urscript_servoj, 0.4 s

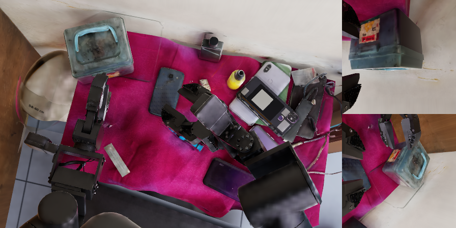R joints -8 -26 41 -118 -4 46 28, 368 55 136, 32 71 -63, 92 -40 1, 36. L joints 26 16 -22 -95 107 -28 -25, 370 227 86, 98 8 -18, 18 -1 98, 62. Camera 200 9 1060, 14 5 -99, 32 -95 0
servoj([-0.1394, -0.4532, 0.7107, -2.0511, -0.0667, 0.8086, 0.4874]) # right
rq_move(143) # right
servoj([0.4601, 0.2790, -0.3898, -1.6563, 1.8701, -0.4821, -0.4293]) # left
rq_move(64) # left

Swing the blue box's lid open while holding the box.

servoj([-0.1547, -0.4478, 0.7206, -2.0382, -0.0646, 0.8069, 0.4970]) # right
rq_move(147) # right
servoj([0.4353, 0.2972, -0.4230, -1.6436, 1.9343, -0.5081, -0.4612]) # left
